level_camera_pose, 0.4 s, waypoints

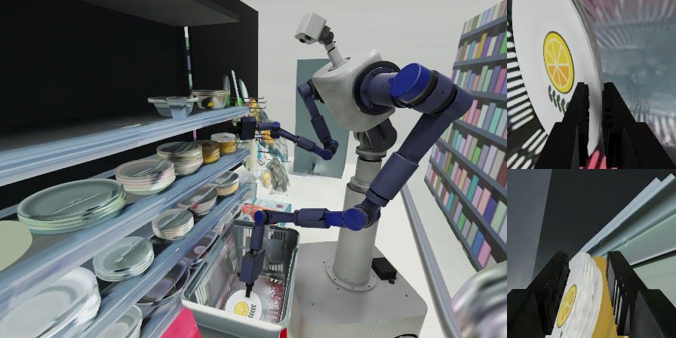R -135 279 1411, -96 6 -27, -10 85 52, 22. L -18 747 702, -15 91 -38, 30 41 86, 7. Camera 377, 0 34 94, 100 0 0
R466570603404506473490585552022 L496687426485591462530541586007

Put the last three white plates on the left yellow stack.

R466570603404506473491585551022 L504650436449578465546560566000
